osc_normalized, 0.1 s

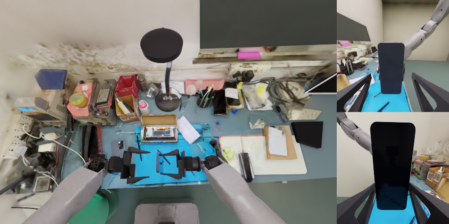R 446 -17 165, 1 99 12, 100 -1 -1, 70. L 445 45 207, -1 -99 17, -100 1 4, 88. Base. Head 0 63. Camera 415 -54 774, 41 1 -91, -2 -100 -3

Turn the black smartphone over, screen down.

[0.000, 0.000, 0.000, 0.000, 0.000, 0.000, -0.11, -0.007, -0.034, -0.001, -0.008, 0.005, -0.003, -1.00, 0.000, 0.000, 0.000, 0.000, 0.000]
